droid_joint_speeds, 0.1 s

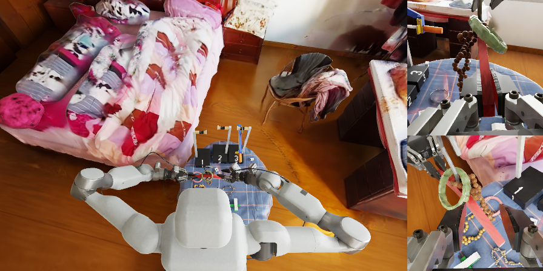R joints -25 3 -21 132 84 -28 -11, 366 -84 310, 36 72 -59, 79 -58 -22, 40. L joints -37 -34 116 -99 -84 -36 46, 364 57 256, 0 -98 -21, -99 -4 14, 10. Camera -100 -13 1442, 53 2 -84, 2 -100 -1

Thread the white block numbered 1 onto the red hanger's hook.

[-0.17, -0.08, -0.14, 0.00, 0.05, 0.37, 0.47, 0.56, 0.00, 0.00, 0.00, 0.00, 0.00, 0.00, 0.00, 1.00]
